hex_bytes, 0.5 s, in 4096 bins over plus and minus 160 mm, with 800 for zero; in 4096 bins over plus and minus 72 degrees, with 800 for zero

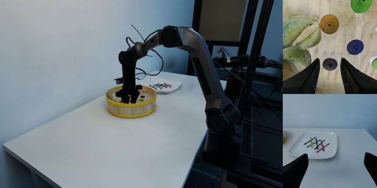R 377 241 1032, -82 25 51, 52 -3 85, 99. L -55 356 729, 0 100 0, 72 0 69, 35. Camera 399, 0 38 92, 100 0 0

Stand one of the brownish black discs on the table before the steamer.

8747EE80B80F7AD7EC0AE8048058008027F4801B43
